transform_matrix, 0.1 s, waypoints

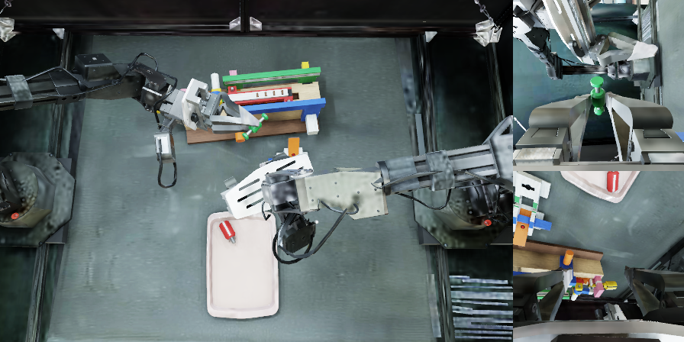R 7 -10 222, 28 36 -89, -48 86 19, 60. L 83 -18 281, -38 -92 -3, 5 1 -100, 14. Camera -180 -17 993, 25 -1 -97, 1 -100 1
right matrix: -0.832 -0.478 0.281 0.007 -0.371 0.856 0.360 -0.010 -0.413 0.195 -0.890 0.222; gripper: 0.060
left matrix: -0.922 0.053 -0.384 0.083 0.385 0.010 -0.923 -0.018 -0.045 -0.999 -0.029 0.281; gripper: 0.014

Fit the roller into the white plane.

right matrix: -0.833 -0.476 0.282 0.007 -0.369 0.858 0.357 -0.010 -0.412 0.194 -0.890 0.221; gripper: 0.061
left matrix: -0.856 -0.054 -0.514 0.056 0.511 0.062 -0.857 -0.009 0.078 -0.997 -0.026 0.231; gripper: 0.000
